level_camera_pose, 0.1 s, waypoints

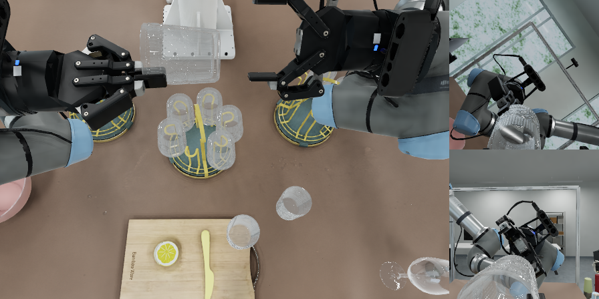R -67 303 234, 99 1 11, 11 1 -99, 8. L 50 273 272, -100 1 -5, -3 -82 57, 88. Camera 815, 6 91 41, 100 -7 0
R483576308599501511511501401008 L513568318400501495497418557088

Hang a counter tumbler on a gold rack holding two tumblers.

R484575309599501511511501401000 L512568318400500494497418557087
